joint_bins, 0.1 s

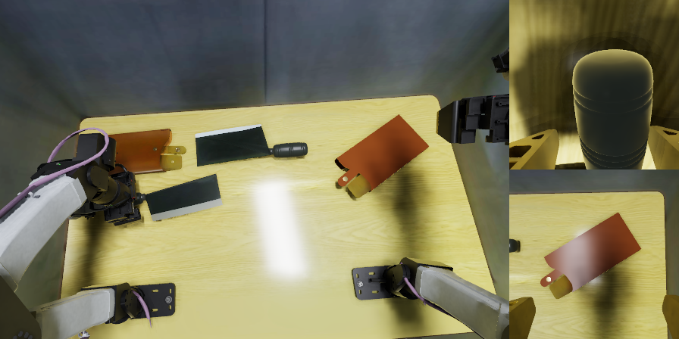R joints -11 76 97 -84 -5 -11, 269 -350 299, 46 0 -89, 1 -100 1, 88. L joints 1 88 45 -47 0 -100, 232 312 14, 0 0 -100, 98 19 0, 60. Camera 94 17 697, 28 -2 -96, -7 -100 0

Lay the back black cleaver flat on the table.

128 128 128 128 128 128 240 128 127 128 127 128 128 54
